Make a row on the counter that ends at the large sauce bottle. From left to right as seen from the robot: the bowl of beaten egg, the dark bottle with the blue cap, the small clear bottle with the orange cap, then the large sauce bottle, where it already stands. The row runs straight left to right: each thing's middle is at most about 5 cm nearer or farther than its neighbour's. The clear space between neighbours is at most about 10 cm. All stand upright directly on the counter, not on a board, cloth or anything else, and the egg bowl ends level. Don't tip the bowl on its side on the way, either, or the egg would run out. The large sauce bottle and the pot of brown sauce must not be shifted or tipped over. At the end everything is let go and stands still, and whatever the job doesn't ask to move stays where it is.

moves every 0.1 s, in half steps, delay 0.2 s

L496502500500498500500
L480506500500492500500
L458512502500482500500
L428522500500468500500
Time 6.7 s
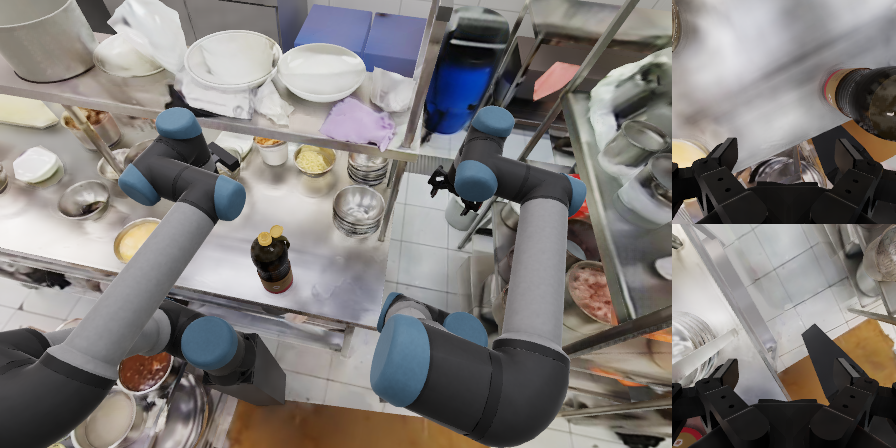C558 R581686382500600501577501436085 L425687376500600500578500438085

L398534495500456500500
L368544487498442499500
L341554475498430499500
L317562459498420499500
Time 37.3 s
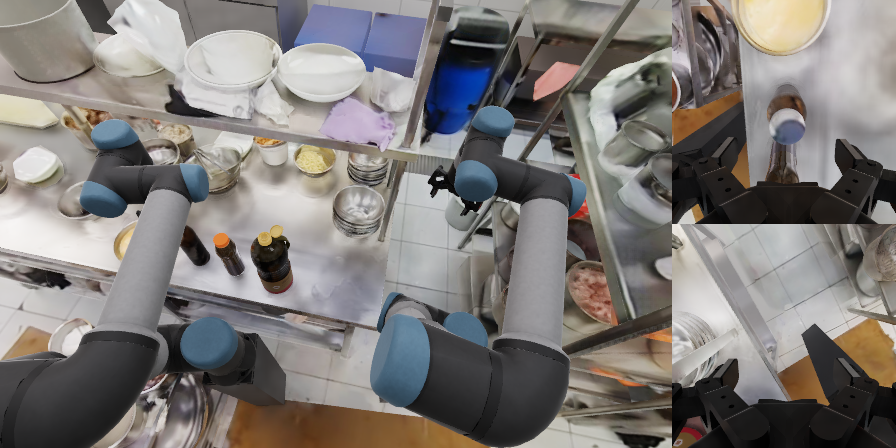C558 R581686382500600501577501436085 L390695375500600499522501597085

L498494504
L499496502
hold
hold
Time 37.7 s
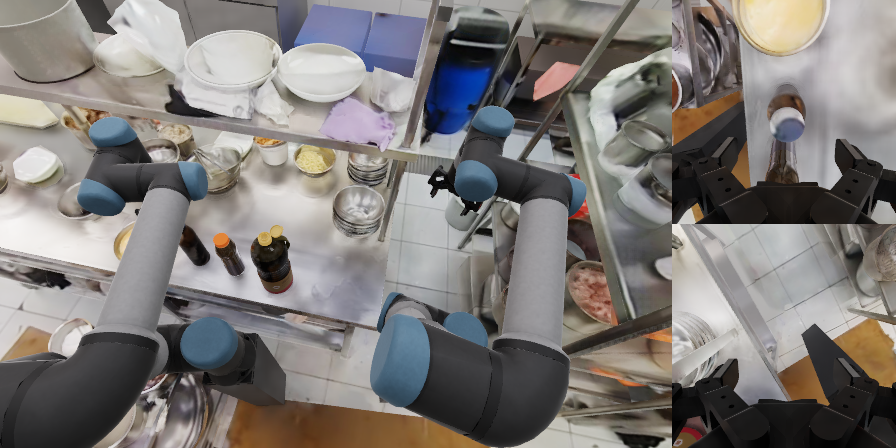C558 R581686382500600501577501436085 L390693375500600500522500597085

hold
hold
hold
hold
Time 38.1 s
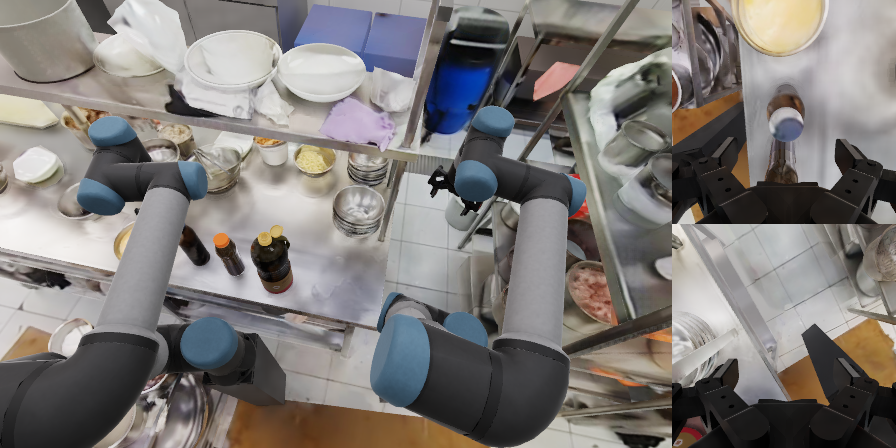C558 R581686382500600501577501436085 L390693376500600500522500597085

hold
hold
hold
hold
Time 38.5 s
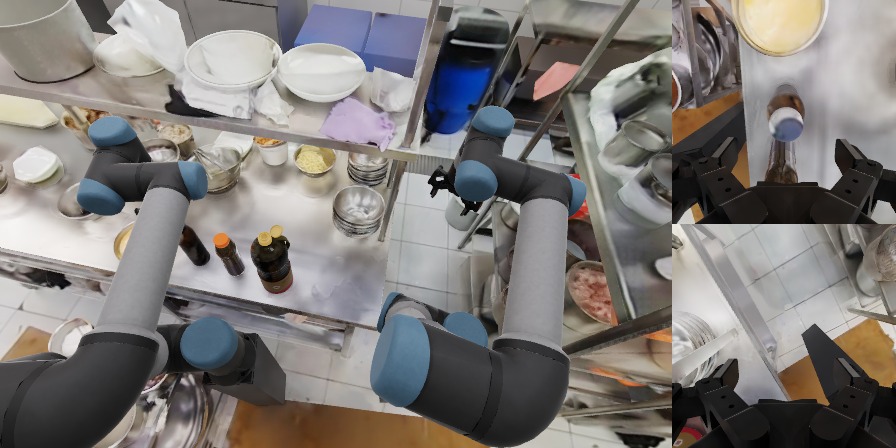C558 R581686382500600501577501436085 L390693376500600500522500597085

hold
hold
hold
hold
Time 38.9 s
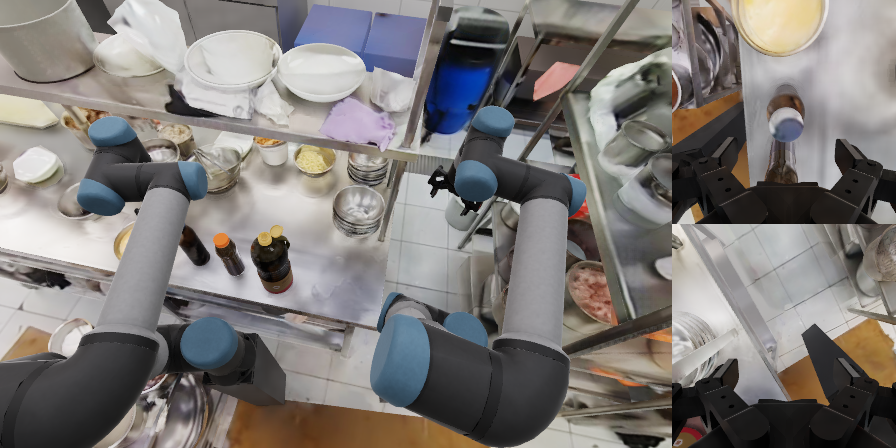C558 R581686382500600501577501436085 L390693375500600500522500597085

done
